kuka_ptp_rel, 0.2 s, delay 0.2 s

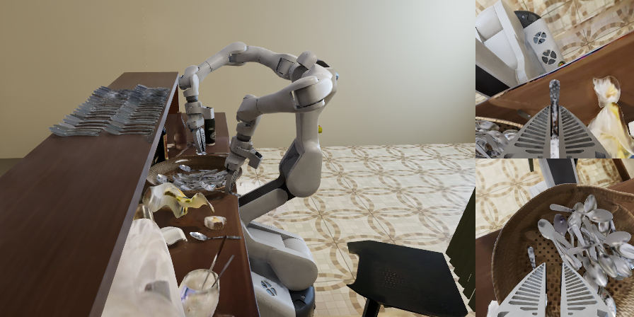R joints 27 -47 -128 -89 15 32 68, 465 -181 146, -14 13 -98, 43 90 6, 27. L joints -38 79 141 -140 56 -44 -46, 364 205 96, 24 -13 -96, 46 89 0, 11. Camera 488 1785 814, -10 -93 -34, -99 10 0

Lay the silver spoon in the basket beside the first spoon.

R: PTP_REL {A1 1.23, A2 2.28, A3 1.27, A4 -5.61, A5 6.21, A6 -13.04, A7 -3.23}
R: GRIP(28.0)
L: PTP_REL {A1 2.87, A2 -9.99, A3 -4.18, A4 0.45, A5 -0.87, A6 4.31, A7 0.54}
L: GRIP(5.2)
